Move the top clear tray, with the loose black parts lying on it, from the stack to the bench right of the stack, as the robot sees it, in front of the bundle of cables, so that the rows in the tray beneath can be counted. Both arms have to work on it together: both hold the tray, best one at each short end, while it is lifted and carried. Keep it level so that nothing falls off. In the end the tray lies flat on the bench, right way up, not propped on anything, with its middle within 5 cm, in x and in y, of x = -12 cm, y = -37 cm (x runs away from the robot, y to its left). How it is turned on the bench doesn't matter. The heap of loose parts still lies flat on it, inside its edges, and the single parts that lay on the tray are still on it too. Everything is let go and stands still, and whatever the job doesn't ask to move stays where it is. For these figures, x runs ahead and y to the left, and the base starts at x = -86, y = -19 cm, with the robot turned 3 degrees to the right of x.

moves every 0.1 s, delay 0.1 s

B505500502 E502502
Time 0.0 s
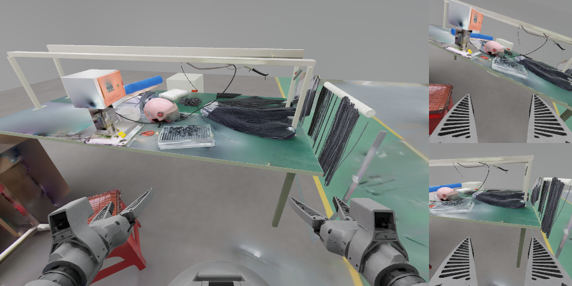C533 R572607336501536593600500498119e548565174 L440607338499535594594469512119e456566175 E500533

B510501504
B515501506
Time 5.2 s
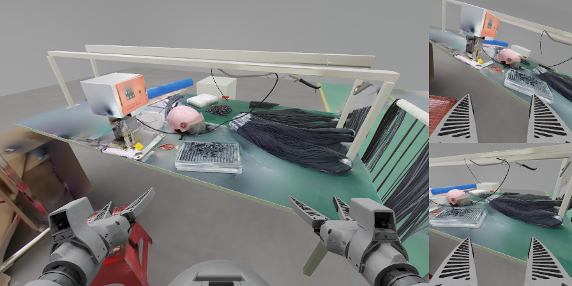C533 R572607336501536593600500498119e548565174 L440607338499535594594469512119e456566175 E500533

B522502507
B522502507
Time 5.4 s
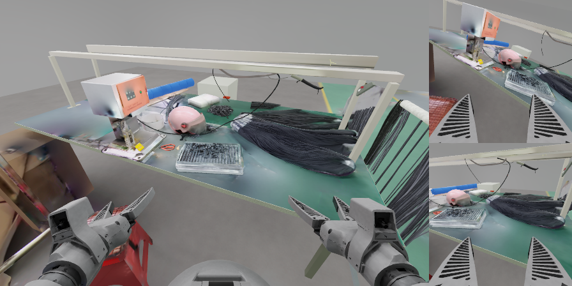C533 R572607336501536593600500498119e548565174 L440607338499535594594469512119e456566175 E500533

B522502508
B522503508
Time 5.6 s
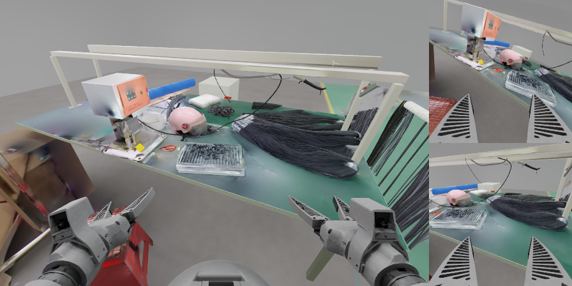C533 R572607336501536593600500498119e549565174 L440607338499535594594469512119e456566175 E500533

B522503508
B522503507
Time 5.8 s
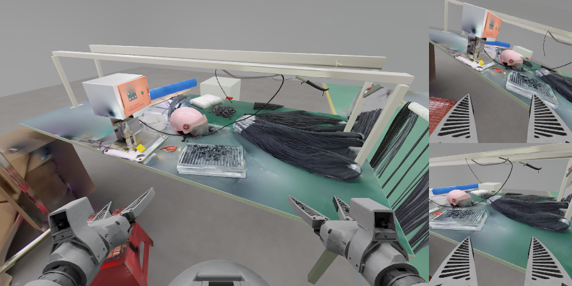C533 R572607336501536593600500498119e548565174 L440607338499535594594469512119e456566175 E500533

B522503507
B522502507
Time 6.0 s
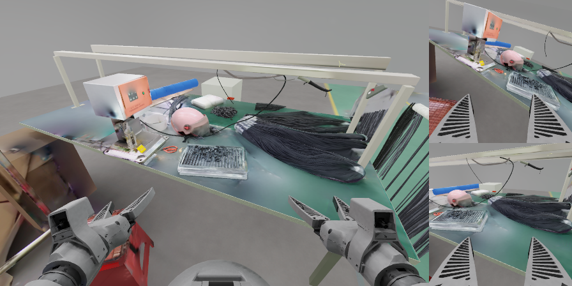C533 R572607336501536593600500498119e549565174 L440607338499535594594469512119e456566175 E500533

B521502507
B521502508
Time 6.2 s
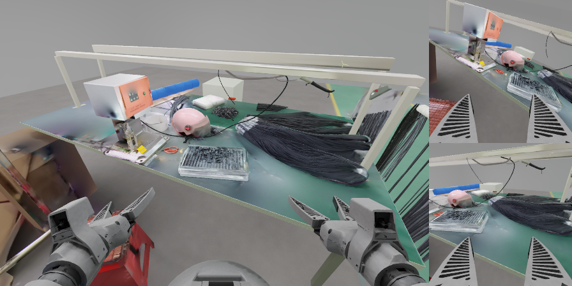C533 R572607336501536593600500498119e548565174 L440607338499535594594469512119e456566175 E500533

B521502508
B521503508
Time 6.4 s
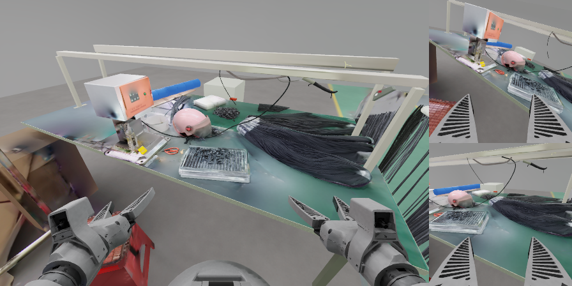C533 R572607336501536593600500498119e548565174 L440607338499535594594469512119e456566175 E500533

B522503507
B522503507
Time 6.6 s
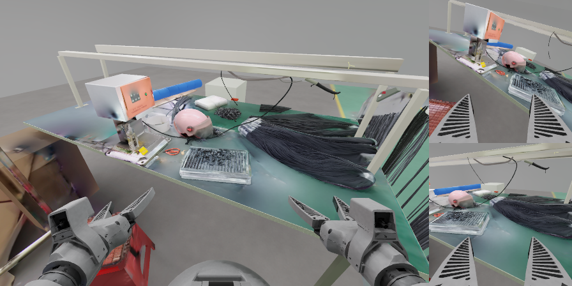C533 R572607336501536593600500498119e548565174 L440607338499535594594469512119e456566175 E500533

B522502507
B522502507
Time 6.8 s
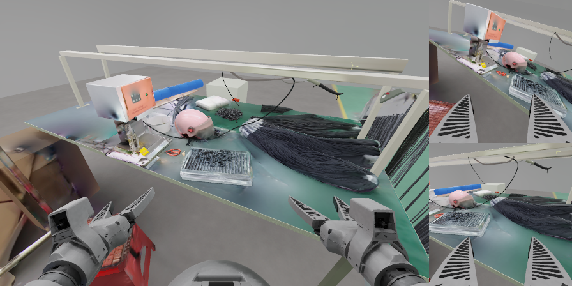C533 R572607336501536593600500498119e549565174 L440607338499535594594469512119e456566175 E500533

B522502508
B522502508
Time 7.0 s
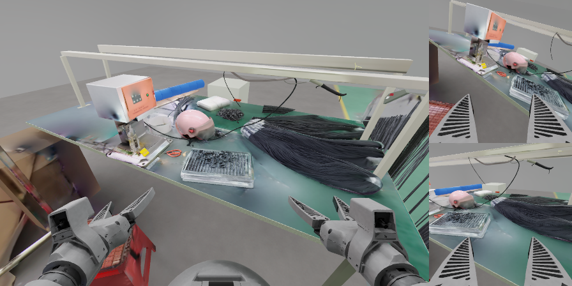C533 R572607336501536593600500498119e549565174 L440607338499535594594469512119e456566175 E500533

B522502508
B522502507
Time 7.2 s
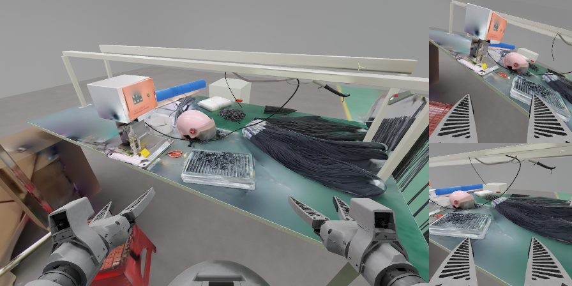C533 R572607336501536593600500498119e548565174 L440607338499535594594469512119e456566175 E500533

B522503507
B521503507
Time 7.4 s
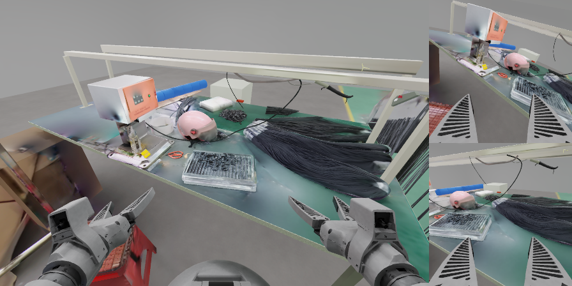C533 R572607336501536593600500498119e548565174 L440607338499535594594469512119e456566175 E500533

B521503508
B521502508
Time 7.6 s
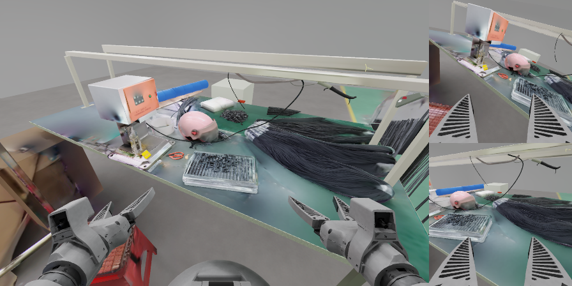C533 R572607336501536593600500498119e549565174 L440607338499535594594469512119e456566175 E500533

B522502508
B522502507
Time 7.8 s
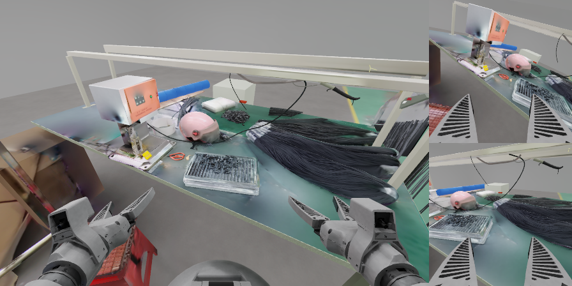C533 R572607336501536593600500498119e548565174 L440607338499535594594469512119e456566175 E500533

B522502507
B522502507
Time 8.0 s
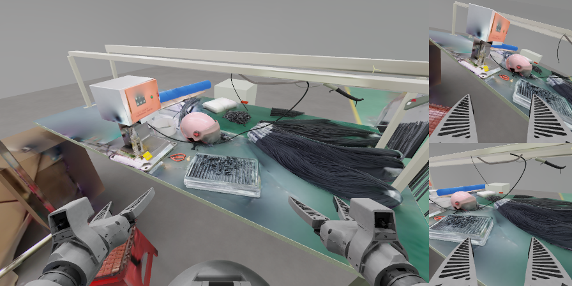C533 R572607336501536593600500498119e549565174 L440607338499535594594469512119e456566175 E500533

B522503507
B522503508
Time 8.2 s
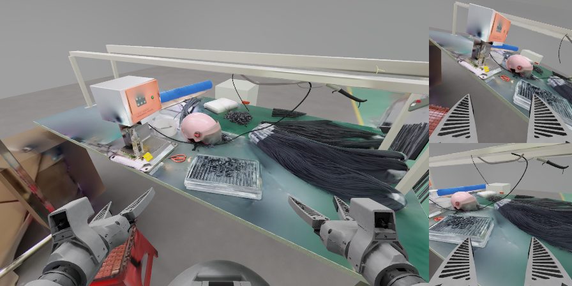C533 R572607336501536593600500498119e548565174 L440607338499535594594469512119e456566175 E500533

B522503508
B522502508
